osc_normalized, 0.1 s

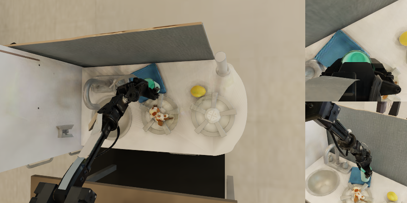R 407 -15 77, 29 -13 -95, -43 -90 0, 47. Camera 353 -246 732, 2 31 -95, 2 -95 -31

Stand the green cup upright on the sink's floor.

[-0.031, 0.031, 0.015, -0.001, 0.001, 0.016, 0.91]
